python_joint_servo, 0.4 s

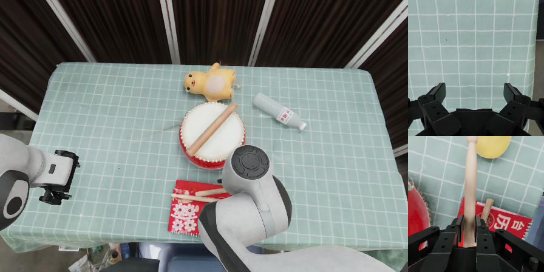R joints 14 -5 11 -157 0 152 56, 356 -86 112, -1 -2 -100, -97 -23 1, 15. L joints -21 -24 51 -160 30 141 49, 330 402 153, 0 0 -100, -100 0 0, 84. Camera 248 -5 844, 35 3 -93, 9 -100 0
right.servo_j([0.242, -0.081, 0.200, -2.738, 0.009, 2.646, 0.985])
right.gripper.move(0.015)
left.servo_j([-0.358, -0.421, 0.883, -2.800, 0.516, 2.454, 0.849])
left.gripper.move(0.084)

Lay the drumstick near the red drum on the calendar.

right.servo_j([0.344, -0.010, 0.371, -2.809, 0.006, 2.798, 1.495])
right.gripper.move(0.000)
left.gripper.move(0.085)
